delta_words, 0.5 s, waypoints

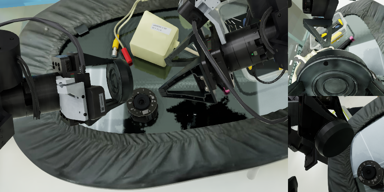R 5 543 254, -92 34 -16, 8 60 79, 97. L -84 555 248, 88 36 31, 7 54 -84, 63. Camera 700, -6 93 37, 100 7 0

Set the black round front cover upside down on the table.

R right 9 down 25 near 15 tipaway 5 ccw 6 tipright 22 open 1 L left 34 down 40 away 13 tipnear 17 ccw 13 tipleft 21 close 3
